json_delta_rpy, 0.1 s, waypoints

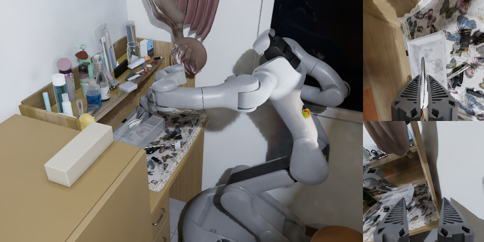R 327 -264 174, 91 0 -41, -12 -96 -27, 118. L 599 7 133, 49 -3 -87, -85 21 -48, 21. Camera -124 1236 1090, 31 -77 -56, -93 -37 0

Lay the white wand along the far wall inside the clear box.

{"left": {"position": {"x": 11.1, "y": -0.9, "z": -10.0}, "rotation": {"roll": -1.7, "pitch": -0.1, "yaw": 5.3}, "grip": 0.13}}
